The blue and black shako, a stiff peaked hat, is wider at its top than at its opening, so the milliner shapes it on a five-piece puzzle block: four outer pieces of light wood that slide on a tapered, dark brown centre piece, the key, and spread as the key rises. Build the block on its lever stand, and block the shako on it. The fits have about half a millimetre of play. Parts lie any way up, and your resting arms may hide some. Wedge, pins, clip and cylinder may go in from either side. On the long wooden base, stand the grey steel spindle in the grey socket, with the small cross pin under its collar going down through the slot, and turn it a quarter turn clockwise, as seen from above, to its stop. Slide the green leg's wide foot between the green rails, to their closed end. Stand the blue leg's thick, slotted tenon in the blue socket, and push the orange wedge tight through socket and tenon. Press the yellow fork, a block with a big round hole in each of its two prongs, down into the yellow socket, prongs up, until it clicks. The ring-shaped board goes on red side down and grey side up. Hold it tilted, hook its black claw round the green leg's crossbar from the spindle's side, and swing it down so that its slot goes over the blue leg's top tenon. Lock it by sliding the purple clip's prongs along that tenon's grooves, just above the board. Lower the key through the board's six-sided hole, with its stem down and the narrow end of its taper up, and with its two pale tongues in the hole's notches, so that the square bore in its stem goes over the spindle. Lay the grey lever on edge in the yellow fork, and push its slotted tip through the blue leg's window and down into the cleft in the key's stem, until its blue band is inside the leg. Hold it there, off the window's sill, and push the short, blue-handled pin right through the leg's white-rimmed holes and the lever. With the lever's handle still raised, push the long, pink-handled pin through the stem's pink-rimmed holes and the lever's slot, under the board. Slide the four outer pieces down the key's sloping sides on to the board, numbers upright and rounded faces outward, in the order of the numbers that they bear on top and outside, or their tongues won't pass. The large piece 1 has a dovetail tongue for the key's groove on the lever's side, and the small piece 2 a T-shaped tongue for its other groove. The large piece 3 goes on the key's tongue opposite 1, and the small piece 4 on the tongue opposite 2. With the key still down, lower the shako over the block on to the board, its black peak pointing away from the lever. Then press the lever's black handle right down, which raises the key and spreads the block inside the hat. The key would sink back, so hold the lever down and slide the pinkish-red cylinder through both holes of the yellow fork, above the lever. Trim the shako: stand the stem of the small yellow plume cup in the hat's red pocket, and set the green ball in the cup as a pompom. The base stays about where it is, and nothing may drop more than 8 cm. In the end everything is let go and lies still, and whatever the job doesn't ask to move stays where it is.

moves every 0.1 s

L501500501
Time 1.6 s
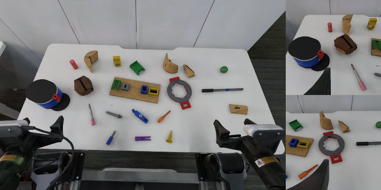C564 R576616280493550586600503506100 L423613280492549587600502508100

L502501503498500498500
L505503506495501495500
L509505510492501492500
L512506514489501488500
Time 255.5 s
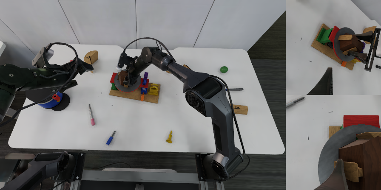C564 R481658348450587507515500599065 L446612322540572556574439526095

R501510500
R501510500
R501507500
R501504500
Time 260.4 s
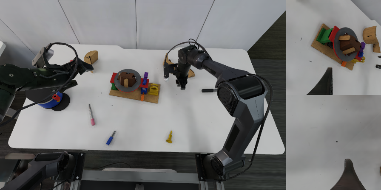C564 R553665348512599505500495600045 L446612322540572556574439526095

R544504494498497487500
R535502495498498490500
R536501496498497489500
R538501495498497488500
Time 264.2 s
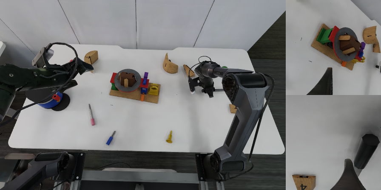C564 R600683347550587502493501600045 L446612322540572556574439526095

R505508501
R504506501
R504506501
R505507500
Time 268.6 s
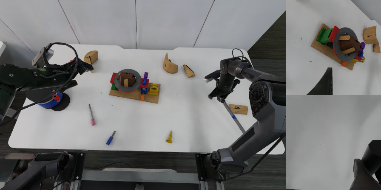C564 R604667324526594479588486544020 L446612322540572556574439526095

R495496489503518501490
R495496490503517501490
R494496489503518501490
R495497490502517501490
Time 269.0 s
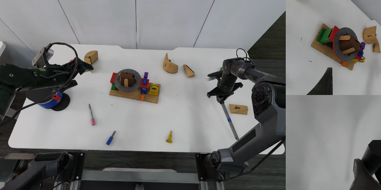C564 R603666322520596479595485526020 L446612322540572556574439526095

R494497490502518501490
R494496490502520501490
R495496492502517501490
R496497493501511501490
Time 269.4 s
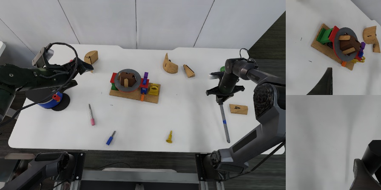C564 R601665321515596478599486508020 L446612322540572556574439526095

R498498494500505500490
R499498495
R499498495
R499498495
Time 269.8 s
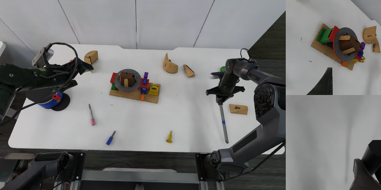C564 R601665321515596478599486505020 L446612322540572556574439526095

R499499496
R499499498
hold
hold
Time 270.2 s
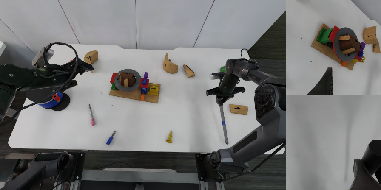C564 R601665320515596477599486505020 L446612322540572556574439526095

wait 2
R497499498501508501490
R495499497503516502490
R492498497504522502490
R491498497504525502490
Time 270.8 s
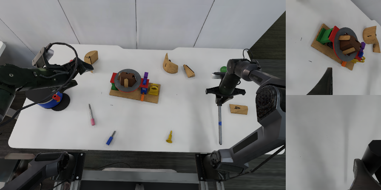C564 R599664319510597478598487488020 L446612322540572556574439526095

R490498498504526503490
R491498498503526503490
R491497499503526503490
R490497499503526503490
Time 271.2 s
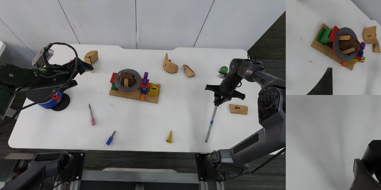C564 R596663319502598480591490461020 L446612322540572556574439526095

R490497500503526503490
R490498501502526503490
R490498503502526503490
R490497504502526503490
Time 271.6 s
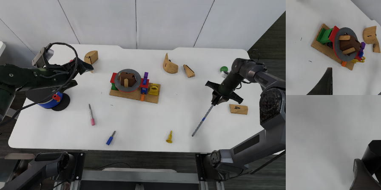C564 R593662319495598482577493436020 L446612322540572556574438526095

R489497505502526504490
R489496506502526504490
R489497506502526504490
R489496507502526504490
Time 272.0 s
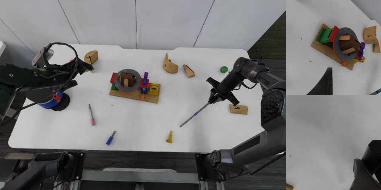C564 R589661320487598486556496417020 L446612322540572556574438526095

R489496509502526504490
R490496511502526504490
R489497513502526504490
R489496515502526504490
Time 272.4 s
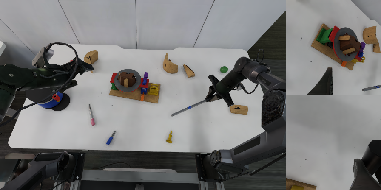C564 R585660322480597490531496405020 L446612322540572556574438526095

R488496517503526505490
R488495519503526505490
R487495521503524505490
R488496521503522504490
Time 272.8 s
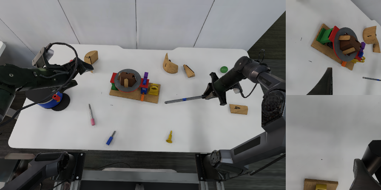C564 R582659326474596496504497400020 L446612322540572556574438526095

R492496518503516503490
R492497517503512502490
R492497517503509502490
R492498517503508502490
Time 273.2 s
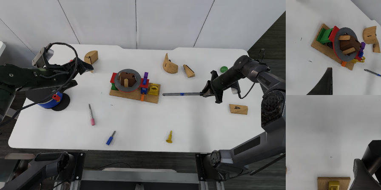C564 R579658328471596500491497400020 L446612322540572556574438526095

R493499515503507501490
R493500514503505501490
R493501514503504501490
R492501514503504501490
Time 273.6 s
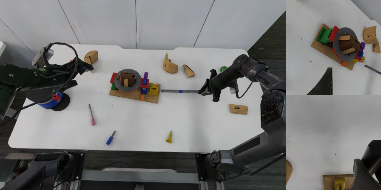C564 R578658330471596502485498401020 L446612322540572556574438526095

R493501513503503501490
R495501511503502501490
R497501510503502500490
R499501509
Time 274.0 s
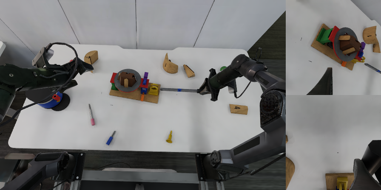C564 R577658331470595504483498401020 L446612322540572556574438526095

R499501508
R499501507
R499501506
R499501505
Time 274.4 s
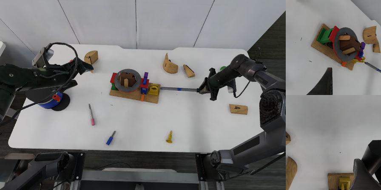C564 R576658333471595505483500402020 L446612322540572556574438526095

R499500503
hold
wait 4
R499501501
hold
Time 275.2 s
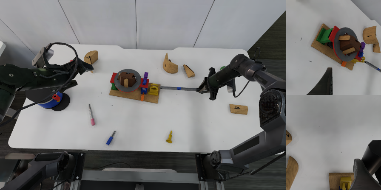C564 R576658333471595506482500402020 L446612322540572556574438526095

R498501501
R498501500
R498501500
R498501500
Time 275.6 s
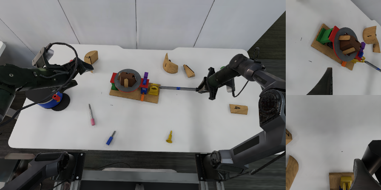C564 R575658334471595506483501402020 L446612322540572556574438526095

R498501500
R497502500
R496502501
R495502501
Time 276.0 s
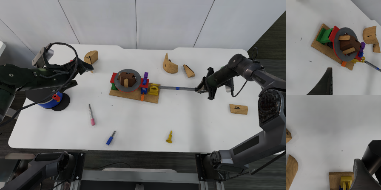C564 R574659334471595506483501402020 L446612322540572556574438526095

R494502500
R493502501
R492503501
R493503501
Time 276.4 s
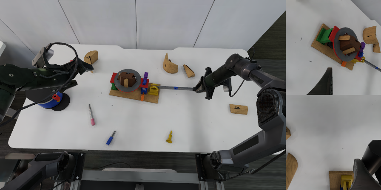C564 R572659334471595506483501402020 L446612322540572556574438526095

R496502500
R499502499
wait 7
R493502500
R486504501
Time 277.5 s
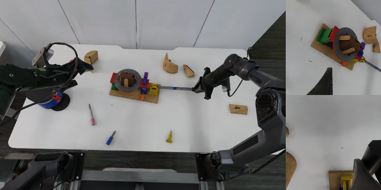C564 R570660335471595505483500402020 L446612322540572556574438526095

R481505503
R479505503
R479505504
R479504504
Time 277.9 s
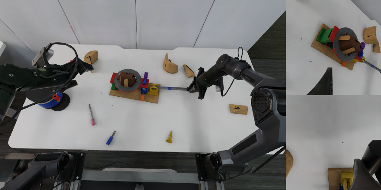C564 R564662335471596505483500401020 L446612322540572556574438526095

R486503503
R488502503
R489501503
R490500503
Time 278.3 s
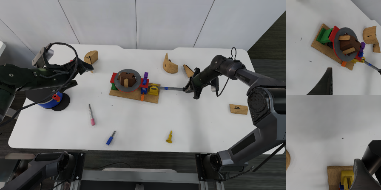C564 R560663336471596505482500402020 L446612322540572556574438526095

R492499503
R493499503
R493499504
R492499504
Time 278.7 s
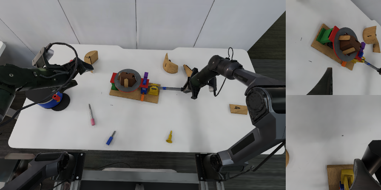C564 R558663336471596505482500402020 L446612322540572556574438526095

R492499505
R491499505
R493499504
R495498503
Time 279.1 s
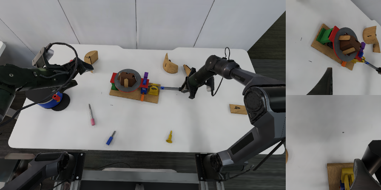C564 R556664337471596505482500402020 L446612322540572556574438526095

R498498503
R499498503
R499498503
R499498503
R499498502
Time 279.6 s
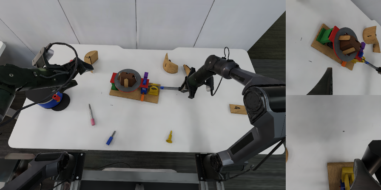C564 R555664337471596505482500402020 L446612322540572556574438526095

R500498502
hold
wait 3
R494502501
R487504502
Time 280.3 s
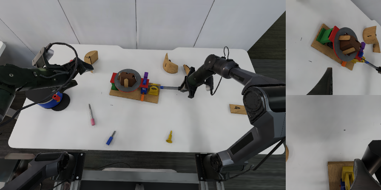C564 R554663337471596505483500402020 L446612322540572556574438526095

R481505503
R478506503
R478507503
R479507504
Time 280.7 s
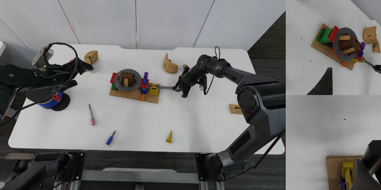C564 R547665339471595505482500402020 L446612322540572556574438526095

R479507503500499500490
R479506503
R480505503
R480505503
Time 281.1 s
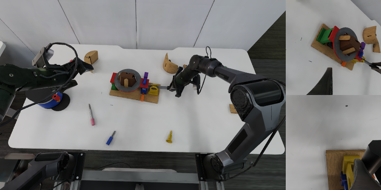C564 R540667340470595505483500401020 L446612322540572556574438526095

R484504502
R488504501
R492503501
R493503500
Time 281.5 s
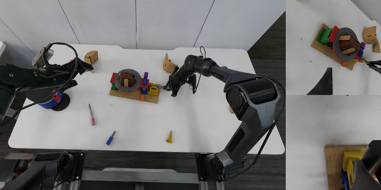C564 R536667341470595505483500401020 L446612322540572556574438526095

R492504501
R491504501
R493503501
R493502500
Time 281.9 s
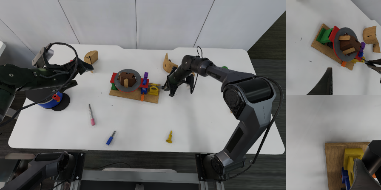C564 R534668341471595505483499402020 L446612322540572556574438526095

R492502500500500500490
R491502501
R492502501
R495502500
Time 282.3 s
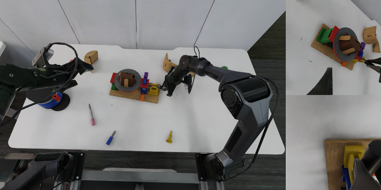C564 R531668341470595505482499402020 L446612322540572556574438526095

R498502500
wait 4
L505510497497503502500
L510519494494506504500
L515530488492510508500
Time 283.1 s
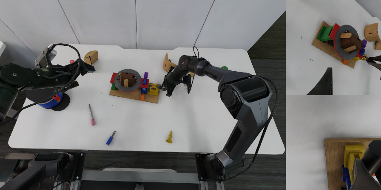C564 R531669342471595505483500402020 L448614322541575553577441525095

L517538483490513511500
L512530486492509509500
L511530485493510510500
L512532483493512511500
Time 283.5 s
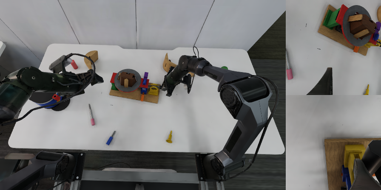C564 R531669342471595505483500402020 L453623317539583541585451519095

L509527486494511510500
L509529483493512510460
L511531480493513511460
L509527482494511509460
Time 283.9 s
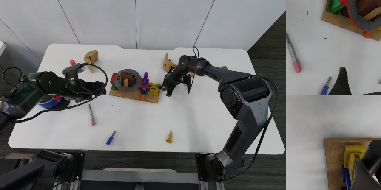C564 R531669342471595505483500402020 L457632311534589529592461510056

L508528480494511510478
L509531478493513511491
L508526481494511510500
L507528478494512510500
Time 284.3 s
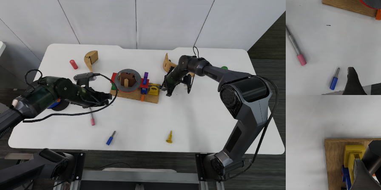C564 R531669342471595505483500402020 L461640305528594518596471500041

L507530476494514511500
L505526479495512509500
L504527476495512510500
L504528473494513511500
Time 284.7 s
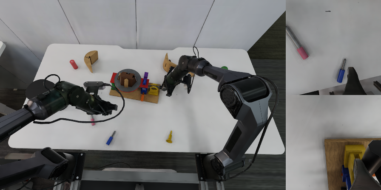C564 R531669342471595505483500402020 L464648297521597509597480488041

L503525477495512509500
L501526475494512510500
L500528472494513510500
L499526473495512509500
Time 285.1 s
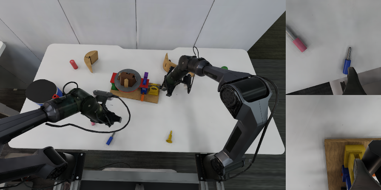C564 R531669342471595505483500402020 L465656289512599500596488476041

L497526473495512509500
L496525474495511509500
L495524476495510509500
L494521479496508508500
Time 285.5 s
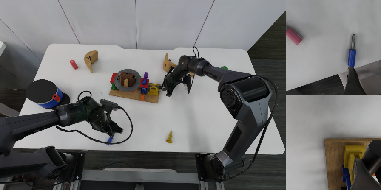C564 R531669342471595505483500402020 L465663281503600493594495466041

L494517483496506506500
L494514485497505505500
L494512487497504504500
L495510489498504504500
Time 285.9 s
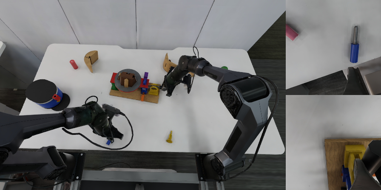C564 R531669342471595505483500402020 L464667277498599490592498461041

L495508492498503503500
L495508492499502503500
L495508492499502503500
L495509491498502503500
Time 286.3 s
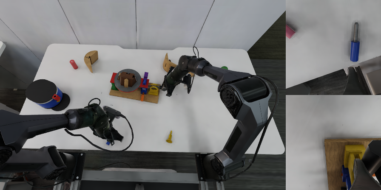C564 R531669342471595505483500402020 L464669276497599489592499460041

L495509492498502503500
L495507494499502502500
L495504495
L495503496
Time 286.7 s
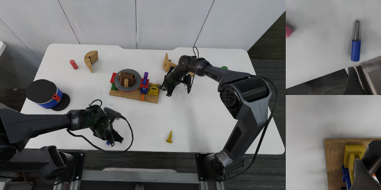C564 R531669342471595505483500402020 L464670275496599488591499460041

L495502496
L496502497
L496502497
L497502498
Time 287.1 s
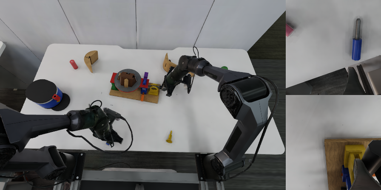C564 R531669342471595505483500402020 L463670274495599488591500459041

L498501498
hold
hold
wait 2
L500509500
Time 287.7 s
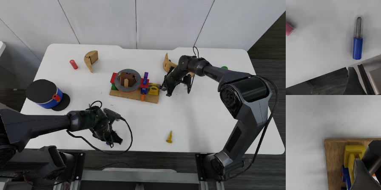C564 R531669342471595505483500402020 L463671274495599488591500459041

L499518500500499501500
L499526499
L500527499
L501519500
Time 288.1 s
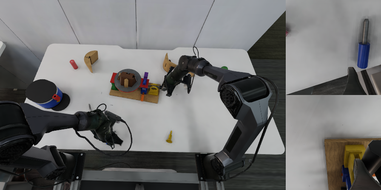C564 R531669342471595505483500402020 L462678273493599488591501459041

L501516500
L501514499
L499514498
L500510498
